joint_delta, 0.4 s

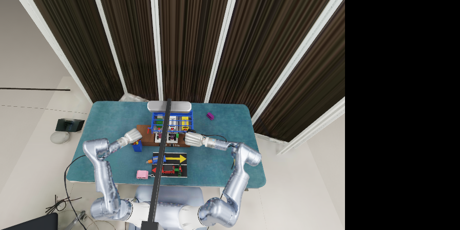R joints 72 -61 -17 -74 -111 73 -27, 462 -125 237, 50 5 -87, -10 99 0, 30, tips -22 97 108, -39 121 132, -34 77 77, -48 82 64, -65 80 58. L joints -79 -71 43 -85 65 68 -2, 456 248 111, 0 0 -100, 72 -69 0, 12, tips -6 102 109, 12 111 143, 13 82 72, 32 78 72, 49 80 66. Camera -93 -35 1273, 56 3 -82, 5 -100 0

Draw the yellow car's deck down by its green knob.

R495479499528497506506475t502502495i501494498 L551464533699662566369488t500500500i500500500
